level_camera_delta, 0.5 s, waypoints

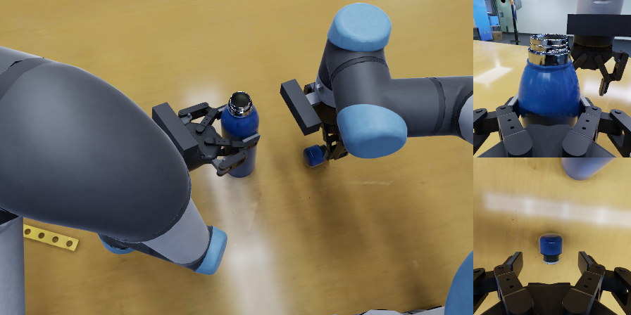R 160 674 387, 0 100 0, -39 0 92, 70. L 7 614 381, 79 24 56, 58 0 -82, 65. Camera 772, 0 89 46, 100 0 0

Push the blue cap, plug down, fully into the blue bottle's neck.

R501545501500499500501 L500500500500500500460
